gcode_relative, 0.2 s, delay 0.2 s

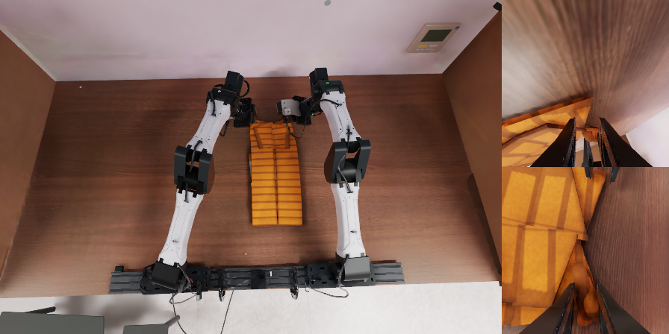R 553 -127 24, 11 56 -82, 97 11 20, 20. L 555 -6 26, 18 -54 -83, 95 -11 28, 20. Camera 27 30 901, 36 -2 -93, -3 -100 1

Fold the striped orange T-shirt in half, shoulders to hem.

T1 G91 G1 X0.6 Y0.1 Z0.3 A-0.2 B-0.1 C-0.1 S12.4
T2 G91 G1 X0.1 Y-0.3 Z-0.3 A0.0 B0.0 C0.0 S12.2
